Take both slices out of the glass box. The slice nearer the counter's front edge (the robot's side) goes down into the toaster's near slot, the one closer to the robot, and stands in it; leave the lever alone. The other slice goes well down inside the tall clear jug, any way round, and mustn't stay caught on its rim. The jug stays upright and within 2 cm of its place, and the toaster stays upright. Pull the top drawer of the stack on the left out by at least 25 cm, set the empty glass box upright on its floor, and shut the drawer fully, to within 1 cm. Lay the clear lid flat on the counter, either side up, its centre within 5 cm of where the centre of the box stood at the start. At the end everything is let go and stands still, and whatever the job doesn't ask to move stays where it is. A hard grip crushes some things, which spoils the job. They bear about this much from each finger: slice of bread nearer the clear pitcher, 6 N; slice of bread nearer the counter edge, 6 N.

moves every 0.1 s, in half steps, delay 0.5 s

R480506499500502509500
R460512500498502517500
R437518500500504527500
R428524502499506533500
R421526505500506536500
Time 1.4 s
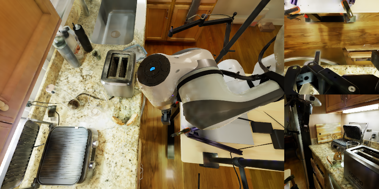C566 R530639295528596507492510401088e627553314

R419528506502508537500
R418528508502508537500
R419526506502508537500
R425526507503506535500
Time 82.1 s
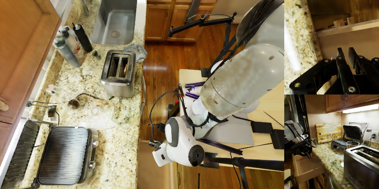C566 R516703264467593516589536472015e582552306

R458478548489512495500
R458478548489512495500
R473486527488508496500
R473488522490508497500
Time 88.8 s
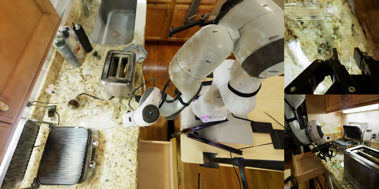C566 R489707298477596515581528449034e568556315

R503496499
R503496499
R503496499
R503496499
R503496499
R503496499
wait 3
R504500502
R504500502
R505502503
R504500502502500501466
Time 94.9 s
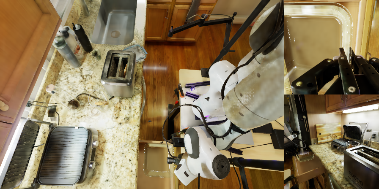C566 R543704242475597502597525495009e588552303

R477606461
R463600466
R454596468498502504491
R439586469497502505491
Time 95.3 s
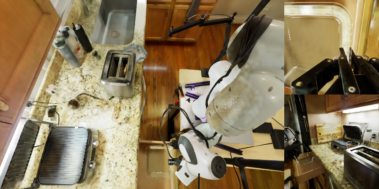C566 R544714240476597501597524497009e575557297

R434574471496502507491
R443556471496502507491
R449544472496502507491
R455536473498500508491
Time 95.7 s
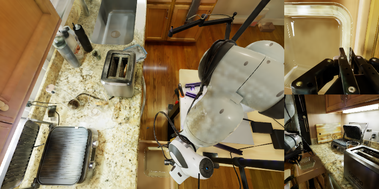C566 R542728239479598502598521496009e560567290

R460530473498500508491
R467522477496502507491
R471520477496502507491
R475518478496502507491
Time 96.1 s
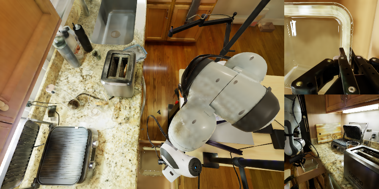C566 R534739239477597502597523496009e552575286

R477518479497502505491
R481514479
R483514480
R483514480497500505491
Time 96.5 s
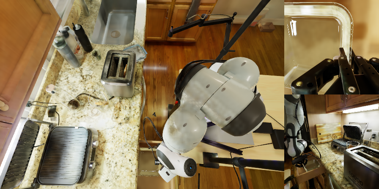C566 R530743239475597502597525496009e548580285

R482514482496500507491
R484514483497502505491
R488512483
R493510483
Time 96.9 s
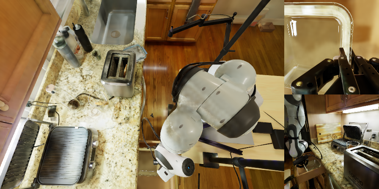C566 R528745239475597502597526496009e547582284

R495508484
R496508485
R498508486
R501506489
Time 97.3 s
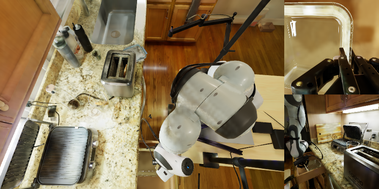C566 R526746238473596502596527496009e546583284

R504506493
R504506496
R504506497
R504506500
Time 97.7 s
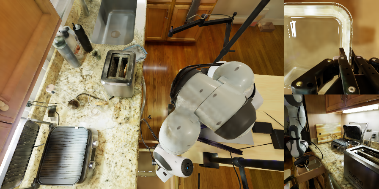C566 R525746237472596502596528495009e546583283

R504506500
R504506502
R504506502
R504506502501500498521
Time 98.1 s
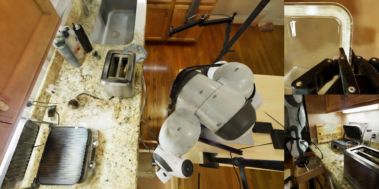C566 R525746236471596501596529495009e546584283

R504506502501500498521
R504506502501500498520
R501502503500500500511
R498494504
R496490503
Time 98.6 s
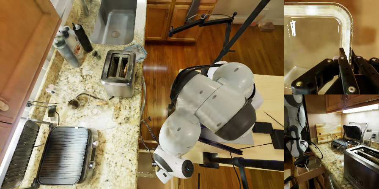C566 R525746236471596501596529495009e546584283

R496490503
R496490503
R496490503
R496490503
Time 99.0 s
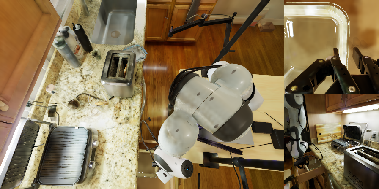C566 R526748236472596501596528495030e545585282

R498492504
R502494505
R509474504
R516452504502500496500
R531418500501500494500
R544392497502500492500
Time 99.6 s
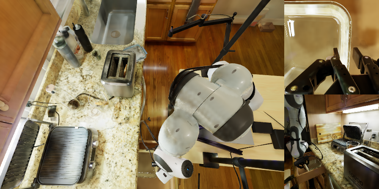C566 R525748235471596501596529495030e545585282

R560384497500498491500
R571386498500496491500
R579408495502496492500
R583428490503498490500
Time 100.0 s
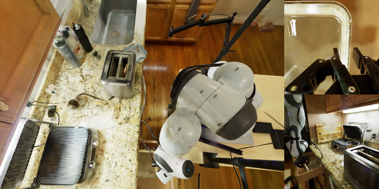C566 R526745235471596501596529495030e547582283

R586454481504498491500
R585474473506500492500
R584490466508500493500
R585498460509500496500
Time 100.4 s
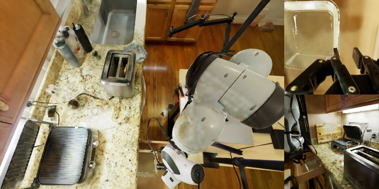C566 R533730233474596502596526494030e556571287

R586502454509498496500
R585504451510500494500
R585508447510500494500
R583514441510502494500
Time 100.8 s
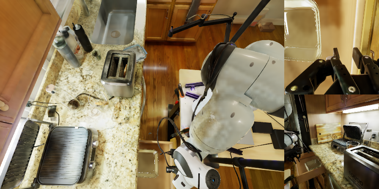C566 R545723230477597503597523494030e564565289

R567540442509502496500
R553566444508502497500
R531590451507504499500
R514606455506504501500
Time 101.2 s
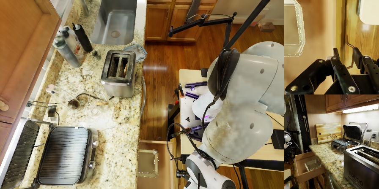C566 R558722226478597508597522495030e567564285

R473594464505504507500
R443576471503502513500
R420554477499500515500
R409536481497500519500
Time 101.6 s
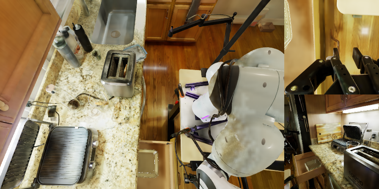C566 R567725221478597512597523496030e568568280

R407528485496500521500
R393522486496500525500
R383522488498498526500
R380522489498498526500
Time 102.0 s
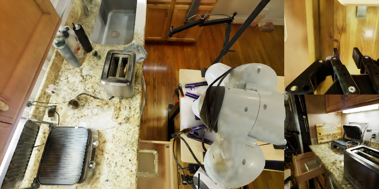C566 R564735218474595514596527496030e564576272

R380524489498498526500
R383526488497498528500
R387528488498498530500
R389530489496498534500
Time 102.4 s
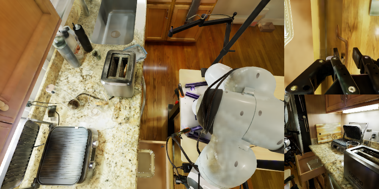C566 R553738218465593512593535496030e563578270

R391532490495496538500
R391534490495494542500
R393536491495492545500
R393536491495492546500
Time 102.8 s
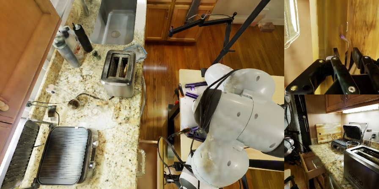C566 R537738219454588510588547496030e561580269

R392538493495492545500
R394536493495492545500
R419534493500494531500
R425532494502496528500
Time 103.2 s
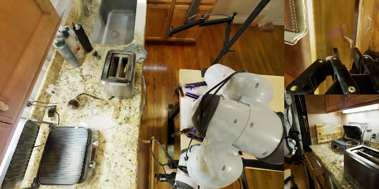C566 R523740220438578506578562496030e561584266

R431532494501496525500
R437532495502496523500
R444532496501496521500
R451534495502496519500
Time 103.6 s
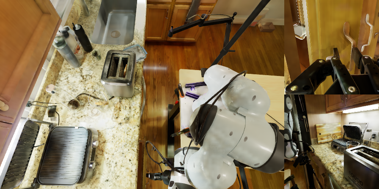C566 R509741220422563500563578496030e560590261

R457534496504496515500
R469532495504496511500
R474530498503498508500
R476526499504498506500
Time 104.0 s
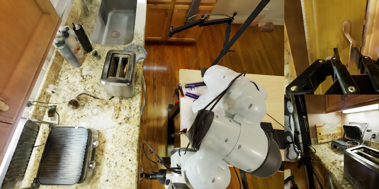C566 R500742220415553498553585496030e560595259

R476524499504498506500
R473520500504500506500
R470520501504500506500
R469518500504500506500
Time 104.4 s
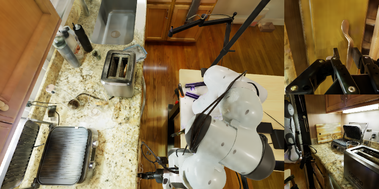C566 R496743219412547497547588496030e559599257

R472516502504498504500
R477516502504498504500
R479514501
R481514502
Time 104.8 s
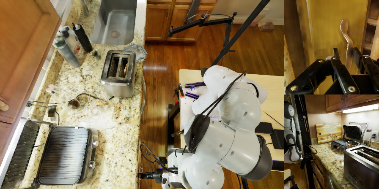C566 R494744219411546497546589496030e559601256

R482514500
R482514500
R484512501
R491512500
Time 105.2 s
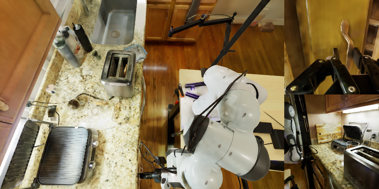C566 R493745219411545497545589496030e559602256

R497512501
R499508502
R498506504
R498502504
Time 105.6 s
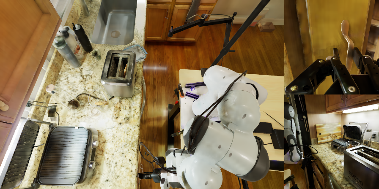C566 R491745219410544497544590497030e559602256

R498500504
R498500504
R498500504
R520490505
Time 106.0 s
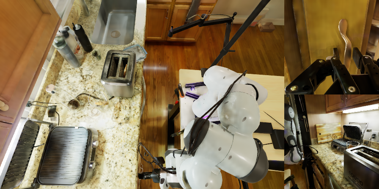C566 R491746219410543497543590498030e559604255

R542480505
R563468518501506494500
R586456530499510488500
R588448556498518477500
R584444578497526467500
R573444595496530460500
R566446605494534454500
R563448610495534453500
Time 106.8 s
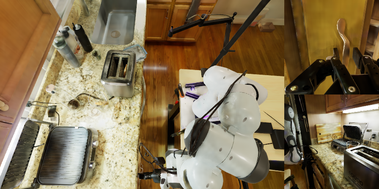C566 R493746219410544497544590498030e560603255

R566450609496532451500
R567450608497532453500
R569448604496530455500
R568446601495530457500
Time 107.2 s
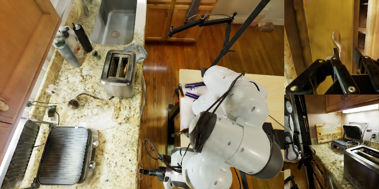C566 R501742227416554507553584490030e561594259

R566444600494528459500
R562442599492528462500
R558440599491528464500
R554438597492526467500
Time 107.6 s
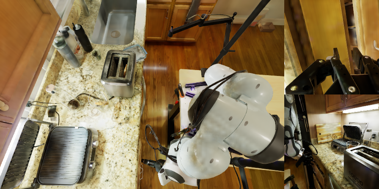C566 R504738241431570519567571477030e558583270

R550438597491526469500
R548436596491524473500
R545436597490524475500
R544434594491524478500
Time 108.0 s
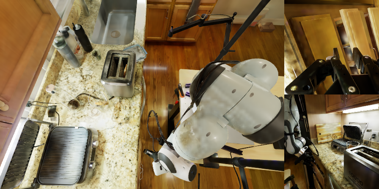C566 R508733255449582526573557463030e557574281

R541434592490522479500
R540434590489522481500
R540434590489522481500
R540436590489522481500
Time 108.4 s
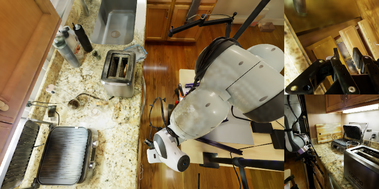C566 R510727268465589529574546450030e559566292

R539436587490522484500
R539438587490522484500
R539438587490522484500
R538440589489520486500
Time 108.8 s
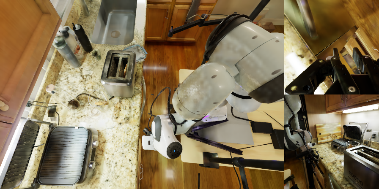C566 R511720281477593530570537439030e564560302

R537442590491520487500
R538444593494518486500
R539446591494518486500
R538448589493516487500
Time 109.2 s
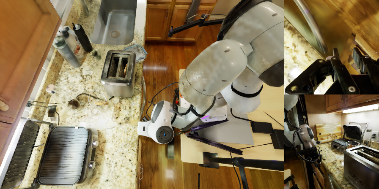C566 R512713294489595529563529428030e572555309

R536450588492514489500
R536454588494512490500
R536456588494512490500
R536460585493512492500
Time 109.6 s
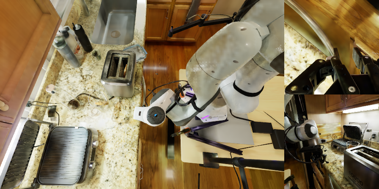C566 R512706307499597525556522420030e580552315

R532462583492510494500
R528462581492508494500
R526464582491506496500
R522464581491504496500
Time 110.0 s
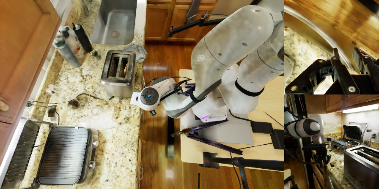C566 R512699321505597522549517415030e587550319

R519466581490504497500
R516468580492502498500
R515470577491502500500
R515472577493500501500
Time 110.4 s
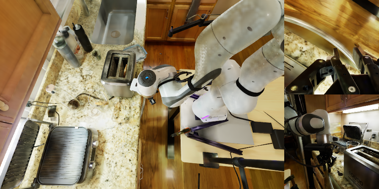C566 R513695335508598519544514411030e592549322

R513474576491500500500
R513474576491498500500
R511474577490498502500
R509476576492498503500
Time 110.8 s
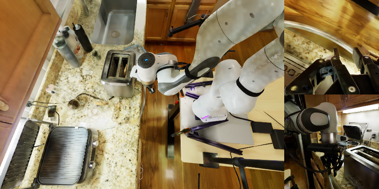C566 R513691350508598516541511409030e595549325

R509478576492498503500
R507482575491498500500
R504484576491498500500
R502486577491498500500
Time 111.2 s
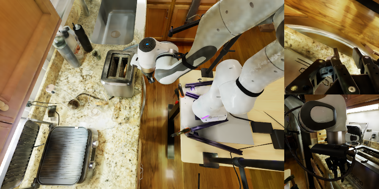C566 R512687364506599514540510409030e596549327

R500486576491498500500
R499486578491498500500
R497486577491498500500
R493490577491498500500
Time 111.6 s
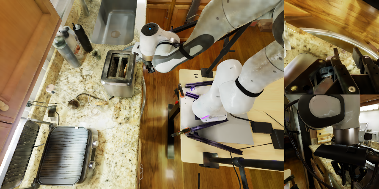C566 R512683378503599511539509408030e597549329

R488492577491498500500
R482498576491496500500
R477502576491496500500
R471508575492496498500
